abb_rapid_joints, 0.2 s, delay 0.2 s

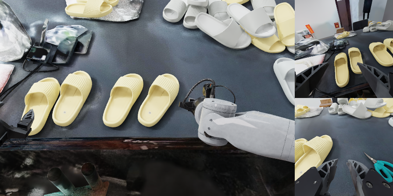R joints -30 -17 9 -116 117 0 -63, 480 -337 89, 66 -26 -71, -45 -89 -9, 30. L joints 77 -54 -85 -111 -16 46 -21, 560 215 197, 86 -32 -40, -43 -87 -24, 78. Camera 87 -29 756, 57 -18 -80, -30 -95 0
T_ROB_R: MoveAbsJ [-29.6,-16.5,8.6,-116.4,117.2,-0.2,-62.8], vmax, fine, tool0;
T_ROB_R: g_MoveTo 30.0;
T_ROB_L: MoveAbsJ [76.8,-54.4,-85.3,-111.0,-15.6,46.3,-21.3], vmax, fine, tool0;
T_ROB_L: g_MoveTo 77.5;

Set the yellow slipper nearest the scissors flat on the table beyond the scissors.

T_ROB_R: MoveAbsJ [-32.8,-30.8,13.3,-111.8,111.6,-11.9,-73.9], vmax, fine, tool0;
T_ROB_R: g_MoveTo 29.5;
T_ROB_L: g_MoveTo 78.8;
